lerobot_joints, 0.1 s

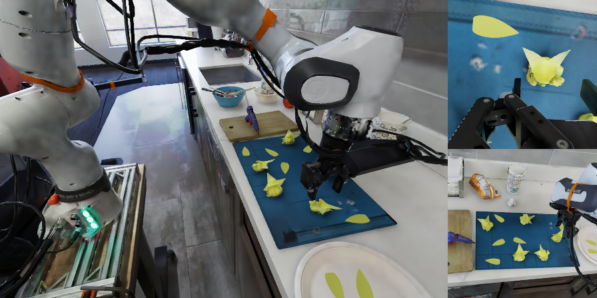R joints -27 23 8 -107 -3 129 -113, 595 -214 66, -1 1 -100, -100 -7 1, 69. Camera 289 -535 451, 17 82 -55, 97 -22 -4
{"j1.pos": -27.0, "j2.pos": 23.1, "j3.pos": 7.7, "j4.pos": -106.5, "j5.pos": -3.2, "j6.pos": 129.1, "j7.pos": -112.7, "grip.pos": 78}

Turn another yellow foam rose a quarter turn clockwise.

{"j1.pos": -27.1, "j2.pos": 22.8, "j3.pos": 7.7, "j4.pos": -107.3, "j5.pos": -3.7, "j6.pos": 130.1, "j7.pos": -112.4, "grip.pos": 78}
